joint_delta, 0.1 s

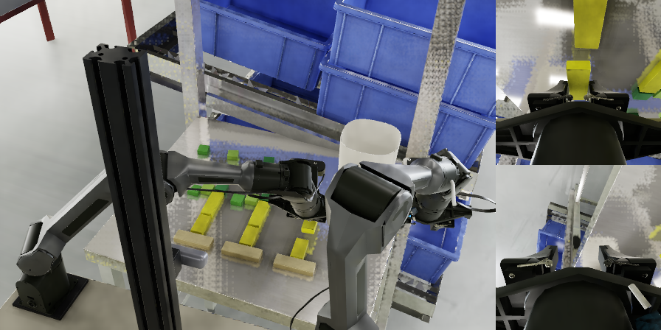R joints -27 79 -52 23 46 -51, 311 -374 105, 40 9 -91, -22 98 0, 53. L joints -65 138 -124 31 65 -78, 326 -156 43, 52 -5 -85, -3 100 -8, 27. Camera -555 -334 887, 74 27 -62, 34 -94 -1

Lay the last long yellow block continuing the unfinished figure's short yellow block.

R500500500500500500501 L497501497521518502488
